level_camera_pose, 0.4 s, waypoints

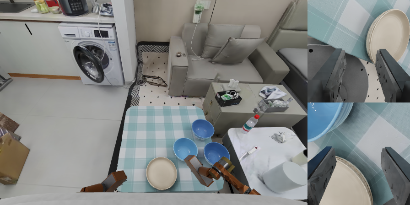R 238 924 300, -11 91 39, 59 38 -72, 34. L -154 859 206, 40 84 37, 71 -54 45, 22. Base. Camera 1056, 1 74 67, 100 -1 0
R559731325489591539559538428034 L462715302540584537571446545022 B500500500

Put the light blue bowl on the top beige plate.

R573726340491594532564531429034 L456712301540584537571446546021
